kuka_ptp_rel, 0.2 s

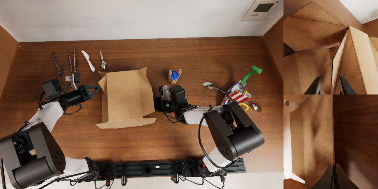R joints 21 106 34 27 -38 43, 311 -16 32, 29 78 -55, 4 -59 -81, 3. L joints 21 95 48 -11 63 -6, 367 234 126, 54 -74 -39, -17 -55 82, 21. Camera 67 31 793, 36 -2 -93, -3 -100 0

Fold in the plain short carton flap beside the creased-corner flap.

R: PTP_REL {A1 0.16, A2 -0.04, A3 -0.09, A4 -0.16, A5 -0.35, A6 -0.19}
R: GRIP(0.0)
L: PTP_REL {A1 3.02, A2 1.69, A3 6.10, A4 -22.41, A5 -1.42, A6 12.03}
L: GRIP(22.2)
